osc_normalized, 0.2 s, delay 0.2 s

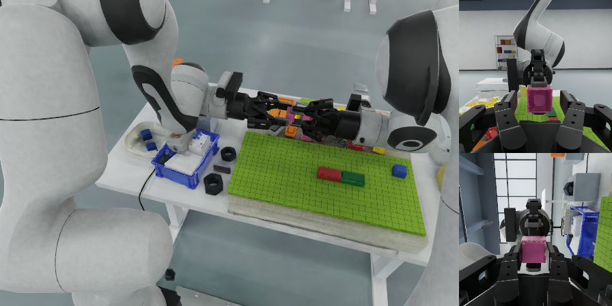R 514 -10 165, 0 100 0, 0 0 -100, 30. L 515 19 166, -1 -100 1, -100 1 0, 56. Camera -115 2 679, 65 18 -74, 26 -96 0

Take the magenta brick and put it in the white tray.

[0.000, 0.000, 0.000, 0.000, 0.000, 0.000, 1.00, -0.001, 0.000, 0.002, -0.001, 0.002, 0.000, 0.63]
